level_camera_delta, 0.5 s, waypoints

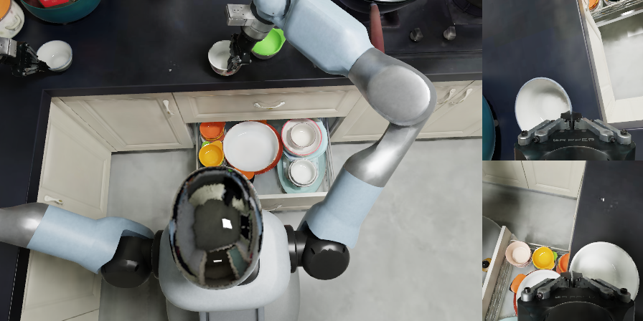R -35 819 554, -37 93 -2, -22 -7 97, 4. L -576 825 560, 14 93 34, -13 36 -92, 2. Camera 1645, 0 95 31, 100 0 0

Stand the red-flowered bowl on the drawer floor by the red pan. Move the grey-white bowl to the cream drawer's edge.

R498483502501501501496 L500480503502500500498
